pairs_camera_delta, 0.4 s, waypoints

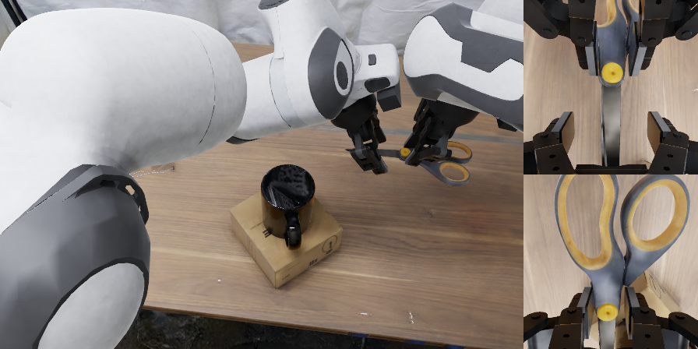R 246 -40 781, -20 53 82, -11 82 -56, 23. L 191 -38 800, 51 55 67, -11 81 -58, 56. Camera 878, 0 -57 -82

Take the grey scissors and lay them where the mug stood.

R: position x=+0 y=-1 z=-1 rotation rx=+0.2 ry=-0.2 rz=+0.1 grip=-23 | L: position x=+6 y=-3 z=-5 rotation rx=+0.9 ry=+2.2 rz=-0.8 grip=-1
